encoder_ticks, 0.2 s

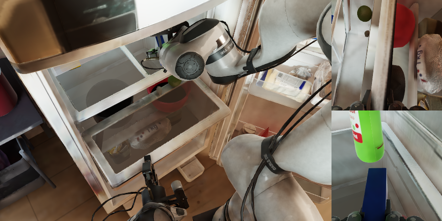R joints -83 31 81 -140 -137 151 117, 593 -235 45, 78 -7 -62, -10 -99 -1, 24. L joints 7 -94 -135 -156 -4 180 -51, 287 -75 -122, 96 -17 -22, -25 -14 -96, 24. Camera -104 8 808, 51 -18 -84, -34 -94 0
1106,2397,2964,454,493,3769,3375,24,2128,975,508,268,2002,4101,1464,24

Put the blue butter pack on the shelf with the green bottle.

1117,2387,2946,467,512,3775,3358,64,2125,980,508,267,2004,4097,1467,0
